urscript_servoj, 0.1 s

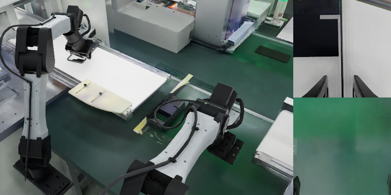R joints 6 74 64 -54 2 5, 305 -205 173, 45 1 -89, 1 -100 0, 97. L joints 30 122 107 -49 5 11, 456 475 118, 42 14 -90, 31 -95 0, 29. Camera -214 -358 822, 59 44 -67, 60 -80 0
servoj([0.1076, 1.2861, 1.1170, -0.9367, 0.0416, 0.0881]) # right
rq_move(2) # right
servoj([0.5227, 2.1295, 1.8707, -0.8634, 0.0920, 0.1905]) # left
rq_move(180) # left

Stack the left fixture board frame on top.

rq_move(1) # right
rq_move(188) # left
